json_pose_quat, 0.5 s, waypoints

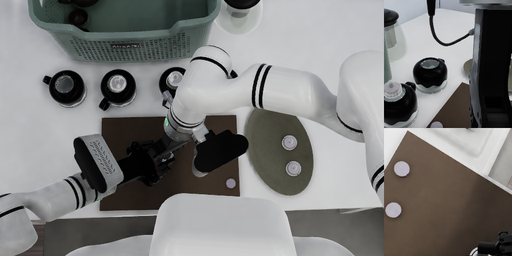R 256 64 84, -12 22 -97, -47 84 26, 27. L 252 70 77, 40 -72 -57, -87 -49 0, 23. Camera 71 21 1014, 24 -1 -97, -4 -100 0
{"right": {"position": [0.256, 0.064, 0.084], "rotation": [0.032, 0.250, -0.960, -0.125], "gripper": 0.027}, "left": {"position": [0.252, 0.070, 0.077], "rotation": [0.235, 0.764, -0.449, 0.399], "gripper": 0.023}}

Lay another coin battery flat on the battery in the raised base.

{"right": {"position": [0.270, 0.037, 0.109], "rotation": [0.031, 0.250, -0.960, -0.124], "gripper": 0.026}, "left": {"position": [0.252, 0.070, 0.078], "rotation": [0.235, 0.764, -0.450, 0.399], "gripper": 0.017}}
